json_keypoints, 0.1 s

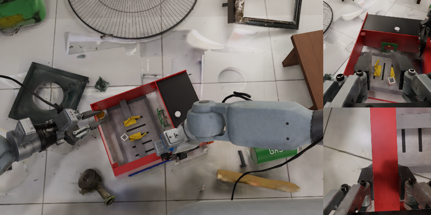R 287 47 82, -12 33 -94, 94 35 0, 25. L 366 227 260, 43 -74 -51, -86 -51 2, 26. Camera 105 62 1183, 30 -1 -96, -2 -100 0
{"right": {"points": [301.5, 7.4, 194.8, 266.4, 39.1, 82.3, 308.1, 54.7, 82.4]}, "left": {"points": [314.5, 316.2, 321.4, 346.7, 215.5, 260.3, 385.9, 238.8, 259.6]}}

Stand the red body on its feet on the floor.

{"right": {"points": [300.9, 6.2, 185.8, 277.6, 42.1, 73.2, 296.5, 49.2, 73.4]}, "left": {"points": [314.4, 316.3, 321.6, 346.7, 215.6, 260.3, 386.0, 239.1, 259.6]}}
